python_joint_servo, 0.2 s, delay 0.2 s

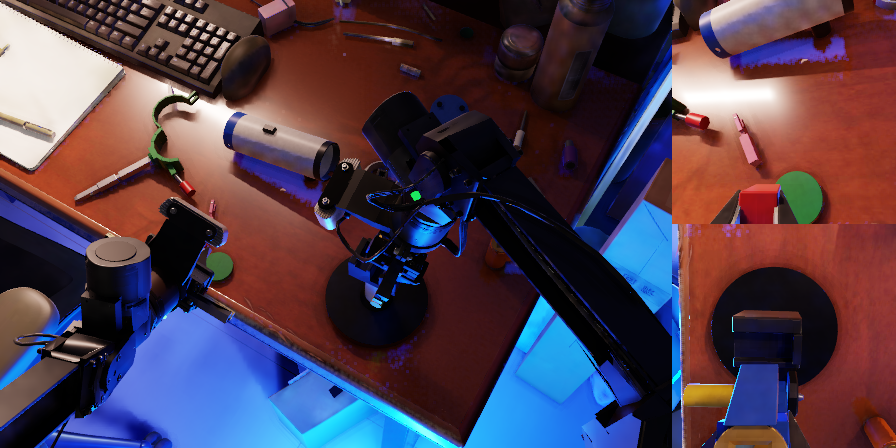R joints 34 120 122 -81 -6 -31, 360 -41 151, 9 20 -97, 91 -42 0, 24. L joints -13 84 39 13 4 21, 397 198 89, 78 -26 -57, -46 -85 -25, 16. Camera 2 -4 879, 48 4 -88, 2 -100 -3
right.servo_j([0.602, 2.094, 2.137, -1.406, -0.096, -0.542])
right.gripper.move(0.024)
left.servo_j([-0.225, 1.461, 0.673, 0.218, 0.078, 0.365])
left.gripper.move(0.016)

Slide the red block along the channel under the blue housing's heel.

right.gripper.move(0.000)
left.servo_j([-0.267, 1.409, 0.555, 0.408, 0.193, 0.595])
left.gripper.move(0.000)
